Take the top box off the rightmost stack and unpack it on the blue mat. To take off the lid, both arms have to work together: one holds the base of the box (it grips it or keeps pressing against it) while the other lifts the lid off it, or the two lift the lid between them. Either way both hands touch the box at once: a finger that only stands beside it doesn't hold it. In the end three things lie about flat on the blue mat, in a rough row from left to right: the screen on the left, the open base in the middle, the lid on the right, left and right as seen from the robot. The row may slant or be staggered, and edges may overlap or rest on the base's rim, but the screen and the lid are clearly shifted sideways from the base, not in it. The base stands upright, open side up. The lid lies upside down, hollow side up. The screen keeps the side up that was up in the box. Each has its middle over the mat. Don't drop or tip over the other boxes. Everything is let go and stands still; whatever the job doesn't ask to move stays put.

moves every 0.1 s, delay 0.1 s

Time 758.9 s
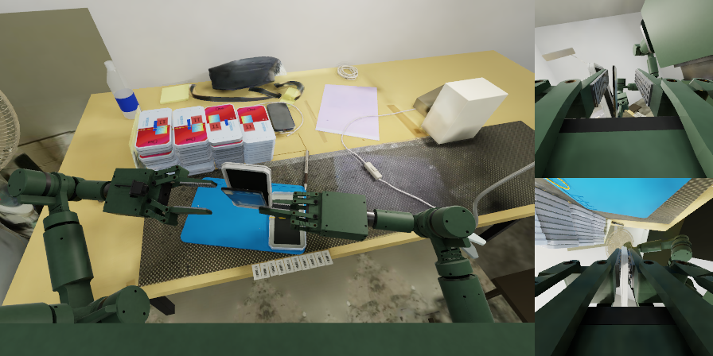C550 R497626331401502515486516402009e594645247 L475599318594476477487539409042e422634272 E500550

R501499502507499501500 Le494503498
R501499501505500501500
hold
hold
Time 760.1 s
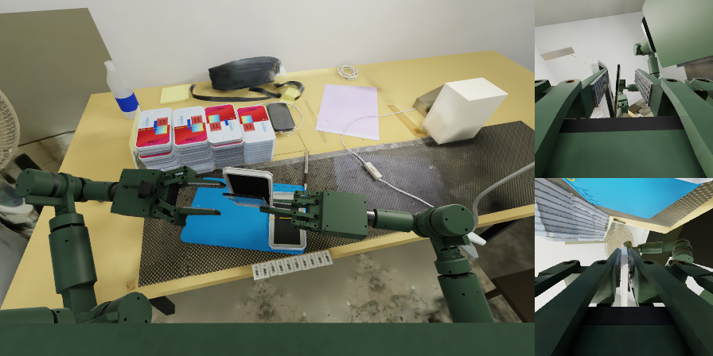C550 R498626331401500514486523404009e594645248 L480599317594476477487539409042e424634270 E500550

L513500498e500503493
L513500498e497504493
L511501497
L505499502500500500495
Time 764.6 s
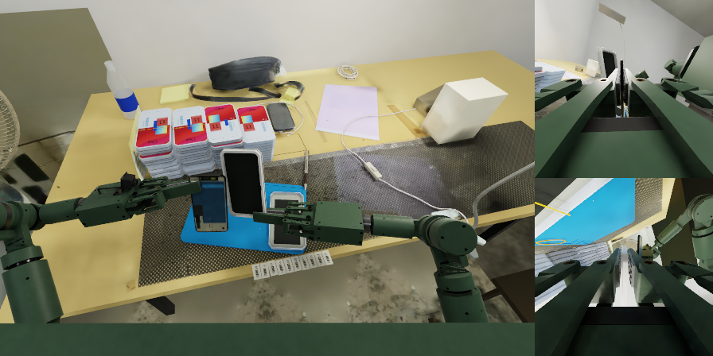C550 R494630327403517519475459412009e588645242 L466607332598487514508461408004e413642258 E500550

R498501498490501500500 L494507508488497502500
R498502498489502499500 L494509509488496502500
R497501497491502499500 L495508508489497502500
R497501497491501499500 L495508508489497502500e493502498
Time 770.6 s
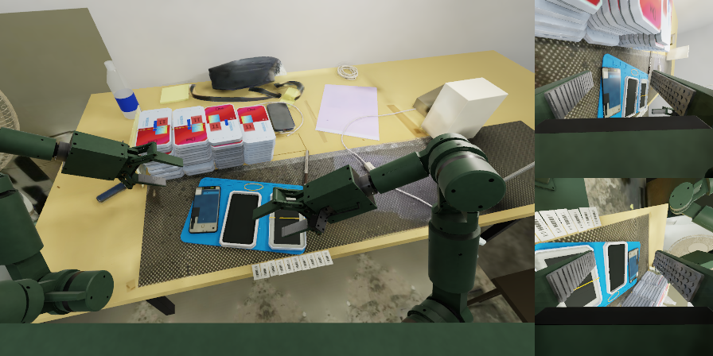C550 R500627319425566503434425504084e579631276 L444627356571564530566425504084e400629286 E500550

hold
hold
hold
hold
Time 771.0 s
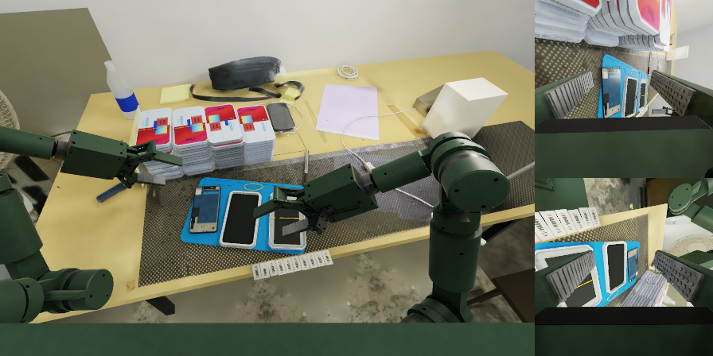C550 R500627319425566503435425504084e579631276 L444627357571564530566425504084e400629287 E500550

hold
hold
hold
hold
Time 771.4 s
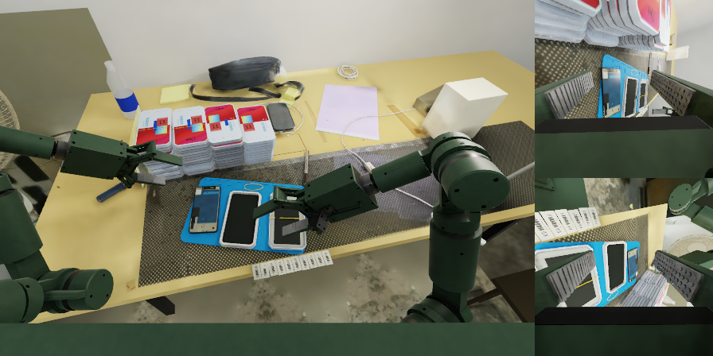C550 R500627319425566503435425504084e579631276 L444627357571564530566425504084e400629287 E500550

hold
hold
hold
hold
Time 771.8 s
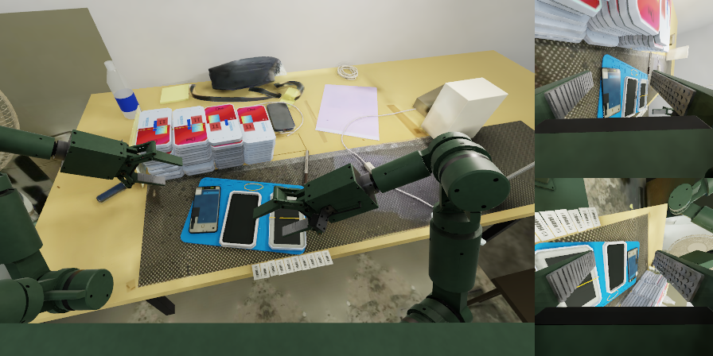C550 R500627319425566503435425504084e579631276 L444627357571564530566425504084e400629287 E500550

hold
hold
hold
hold
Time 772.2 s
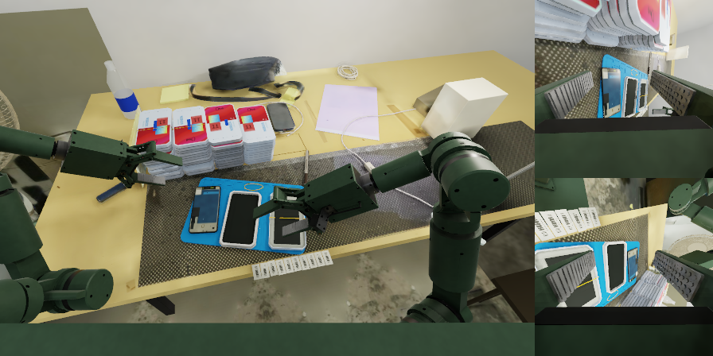C550 R500627319425566503435425504084e579631276 L444627357571564530566425504084e400629287 E500550

done
